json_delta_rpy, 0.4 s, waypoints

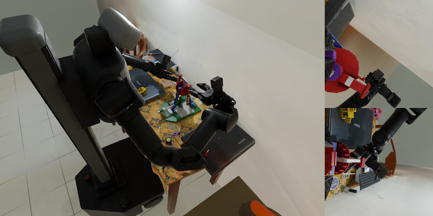R 452 -84 266, -1 96 -27, 99 4 11, 41. L 466 98 164, 20 -96 19, -81 -5 58, 11. Camera -62 -707 959, 30 60 -74, 89 -45 0

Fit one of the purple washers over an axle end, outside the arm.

{"right": {"position": {"x": 0.2, "y": -0.2, "z": -0.1}, "grip": 0.46}, "left": {"position": {"x": -8.2, "y": -0.2, "z": -4.6}, "rotation": {"roll": -1.0, "pitch": 16.1, "yaw": -0.4}, "grip": 0.00}}
